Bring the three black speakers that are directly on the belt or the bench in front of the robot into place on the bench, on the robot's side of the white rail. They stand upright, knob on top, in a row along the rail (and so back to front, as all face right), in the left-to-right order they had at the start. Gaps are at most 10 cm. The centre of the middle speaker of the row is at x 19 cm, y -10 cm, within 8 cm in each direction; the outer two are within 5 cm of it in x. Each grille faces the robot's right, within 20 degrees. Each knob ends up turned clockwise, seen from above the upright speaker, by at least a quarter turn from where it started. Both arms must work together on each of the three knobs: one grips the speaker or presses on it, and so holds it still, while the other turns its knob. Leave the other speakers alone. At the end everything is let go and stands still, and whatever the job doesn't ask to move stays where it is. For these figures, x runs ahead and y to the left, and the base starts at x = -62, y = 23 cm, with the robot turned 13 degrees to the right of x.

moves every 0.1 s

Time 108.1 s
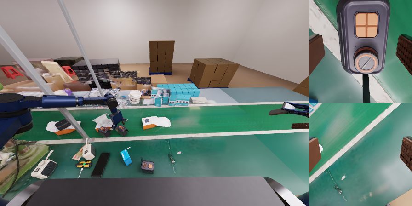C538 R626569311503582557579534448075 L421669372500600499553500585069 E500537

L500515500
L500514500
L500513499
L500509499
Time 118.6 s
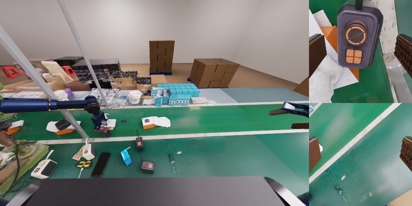C538 R626569311503582557579534448075 L384665367484599506472502404067 E500537

L496511503498512501500
L497508502498508501500
L498509500
L498513501
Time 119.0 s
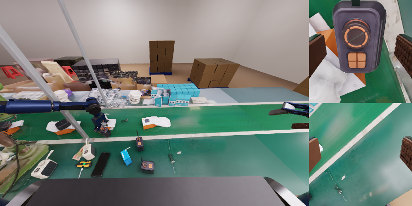C538 R626569311503582557579534448075 L383669367484599506464500407067 E500537

L497514500
L498513500
L498512500
L499509500
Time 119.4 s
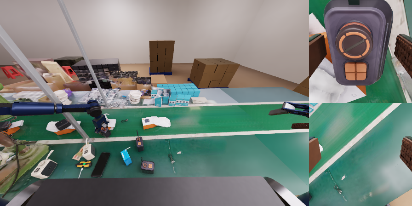C538 R626569311503582557579534448075 L382674368484599506464499407067 E500537

L500504500500501500492
L500501500500501500492
L500500500500500500484
L500500500500500500484
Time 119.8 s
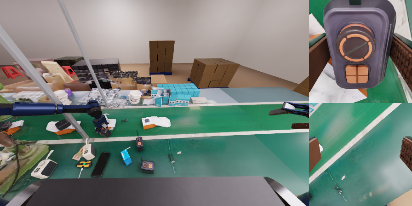C538 R626569311503582557579534448075 L382675368484599506463500407055 E500537

L500500500500500500484
L500500500500500500484
L500500500500500500492
L500500500500500500492
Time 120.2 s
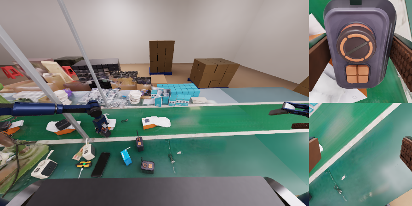C538 R626569311503582557579534448075 L382675368484599506463500407054 E500537

L500496496500493500492
L501491492500485500490
L501492494500490500490
L501492495500490500490
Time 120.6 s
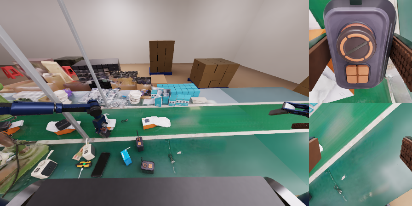C538 R626569311503582557579534448075 L382672365483599503478499402054 E500537

L501491492500485500490
L502493494500489500490
L501492494500490500490
L501490492501485500490
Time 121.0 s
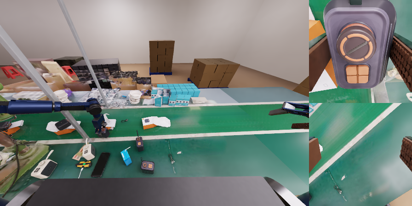C538 R626569311503582557579534448075 L383669362483599500498500400054 E500537

L501492495501489500490
L500497498503477500490
L500499500507460500490
L500500500508456500490
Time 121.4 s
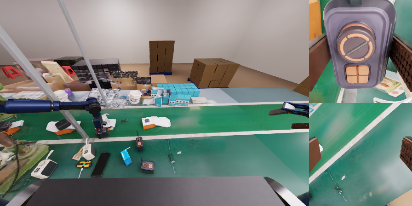C538 R626569311503582557579534448075 L383668361483599499542506410054 E500537

L500500500508455500490
L500500500508455500490
L500500500508456500490
L500500500508456500490
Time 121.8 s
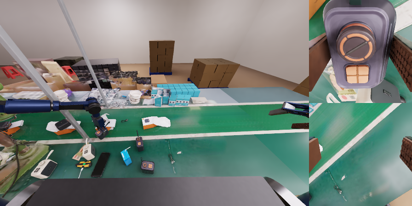C538 R626569311503582557579534448075 L383668361483599499590515460054 E500537

L500500500508455500490
L500500500508455500490
L500500500508456500490
L500499500504476500490
